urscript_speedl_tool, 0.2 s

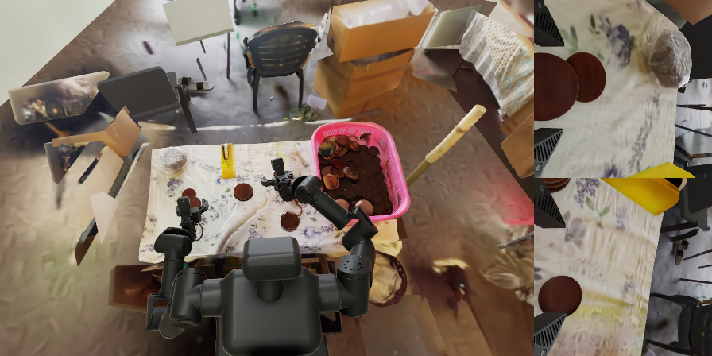R 30 1289 718, -22 74 64, 95 0 33, 96. L -367 1333 595, -19 64 74, 97 4 22, 92. Camera 1350, 0 88 48, 100 0 0

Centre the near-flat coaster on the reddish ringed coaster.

speedl(in_tool([0.001, 0.122, 0.003, -0.11, -0.04, 0.11]), a=5) # right
rq_move(27) # right
speedl(in_tool([0.002, 0.000, -0.001, 0.00, 0.00, 0.00]), a=5) # left
rq_move(35) # left
